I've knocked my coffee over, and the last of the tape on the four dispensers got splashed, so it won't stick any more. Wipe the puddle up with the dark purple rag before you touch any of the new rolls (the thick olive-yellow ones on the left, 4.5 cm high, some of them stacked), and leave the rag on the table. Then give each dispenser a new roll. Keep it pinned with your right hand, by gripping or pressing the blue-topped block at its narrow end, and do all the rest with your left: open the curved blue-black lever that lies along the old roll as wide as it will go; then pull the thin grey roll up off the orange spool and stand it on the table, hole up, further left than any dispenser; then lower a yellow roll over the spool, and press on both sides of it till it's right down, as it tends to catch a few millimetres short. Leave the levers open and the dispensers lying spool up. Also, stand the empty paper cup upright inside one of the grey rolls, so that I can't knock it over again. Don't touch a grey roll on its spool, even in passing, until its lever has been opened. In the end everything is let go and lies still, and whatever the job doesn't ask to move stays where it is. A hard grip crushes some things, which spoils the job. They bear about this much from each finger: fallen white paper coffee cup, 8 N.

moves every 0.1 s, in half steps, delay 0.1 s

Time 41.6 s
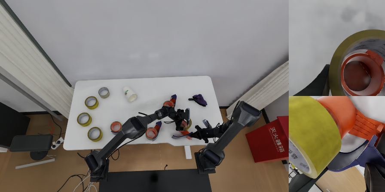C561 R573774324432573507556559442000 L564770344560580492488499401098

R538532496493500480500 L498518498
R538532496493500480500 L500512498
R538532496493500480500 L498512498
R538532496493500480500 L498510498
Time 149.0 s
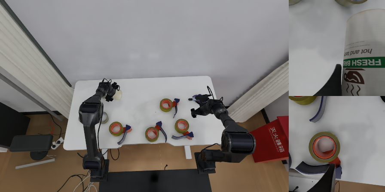C561 R580735350496598518598500520089 L432757395510595529526470592072

L400472428506440434500
L396478424506440434500
L394482422506440434500
L396484418506440434500
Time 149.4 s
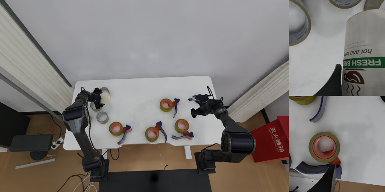C561 R580735350496598518598500520089 L414754381531587538478467592072

L398484416506440434500
L398486420506442434500
L398486422506442432500
L397506446506444434500
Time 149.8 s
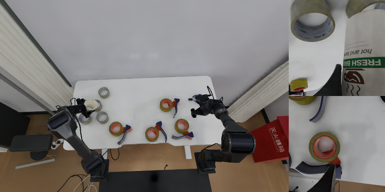C561 R580735350496598518598500520089 L395752367542573553437481576072

L398522468505446436500
L426538494504462454500
L454544507506476470500
L479530511505488484500
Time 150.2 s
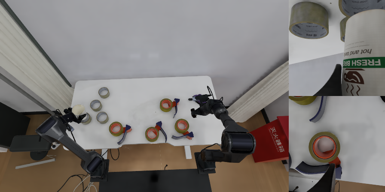C561 R580735350496598518598500520089 L381758362545562565418501557072

L493512512505496490500
L497496512506500496500
L497492510506500498500
L500494508506500496500
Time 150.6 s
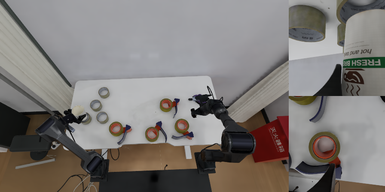C561 R580735350496598518598500520089 L381761362545561565417503555072

L500494508506502496500
L500496506
L500498504
hold
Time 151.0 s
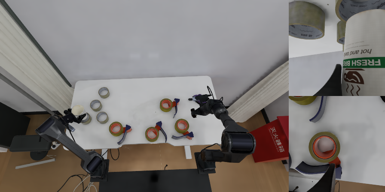C561 R580735350496598518598500520089 L381760363547558566417503556072

hold
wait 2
L498514500
L498528500
L498538500
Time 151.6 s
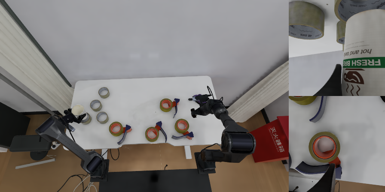C561 R580735350496598518598500520089 L381761364547558567417503556072

L500542500
L498550500
L498560500
L498558500
